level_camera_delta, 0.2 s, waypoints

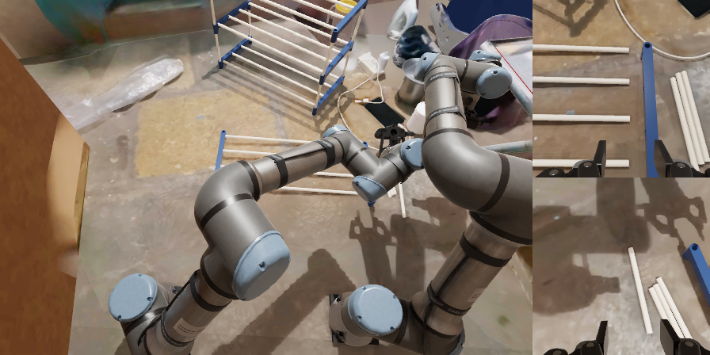R 590 797 605, -14 91 -40, -95 -1 31, 48. L 371 816 564, 2 87 49, 100 0 -5, 45. Camera 1004, 1 85 53, 100 -1 0

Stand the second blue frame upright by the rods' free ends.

done
